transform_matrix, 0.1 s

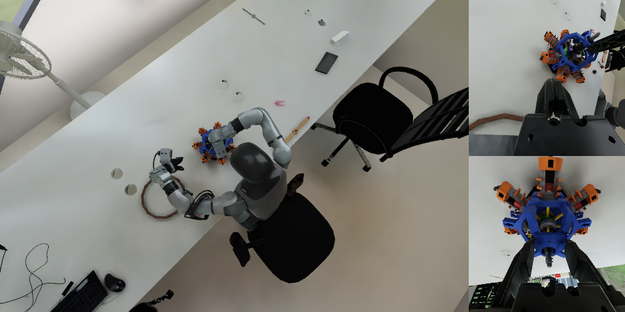R 304 -19 144, 24 -9 -97, 38 92 1, 42. L 346 162 152, 20 -74 -64, -74 -54 40, 0. Camera -76 196 1235, 23 -20 -95, -68 -74 -1
right matrix: -0.893 0.381 0.240 0.304 0.371 0.925 -0.086 -0.019 -0.255 0.012 -0.967 0.144; gripper: 0.042
left matrix: 0.639 -0.743 0.196 0.346 -0.398 -0.539 -0.742 0.162 0.658 0.397 -0.641 0.152; gripper: 0.000

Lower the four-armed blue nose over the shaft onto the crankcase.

right matrix: -0.891 0.386 0.240 0.305 0.375 0.923 -0.090 -0.019 -0.256 0.010 -0.967 0.140; gripper: 0.000
left matrix: 0.639 -0.744 0.196 0.346 -0.398 -0.538 -0.743 0.162 0.658 0.396 -0.640 0.152
